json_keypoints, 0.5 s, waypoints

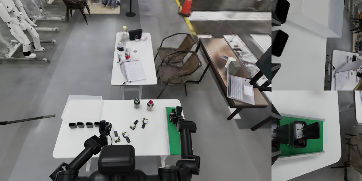R 558 -465 100, 61 -5 -79, -9 -100 0, 55. L 519 161 79, 85 8 -52, 9 -100 0, 70. Camera -62 -56 1307, 62 -4 -78, -3 -100 3
{"right": {"points": [484.1, -458.8, 195.0, 561.0, -427.7, 100.5, 554.2, -502.9, 100.3]}, "left": {"points": [416.4, 151.6, 140.5, 523.0, 116.7, 78.7, 514.5, 205.8, 78.5]}}

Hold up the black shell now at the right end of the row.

{"right": {"points": [456.8, -455.4, 227.3, 532.9, -414.8, 131.7, 526.8, -508.0, 132.9]}, "left": {"points": [416.4, 151.7, 140.6, 523.0, 116.2, 78.6, 514.5, 206.2, 78.4]}}
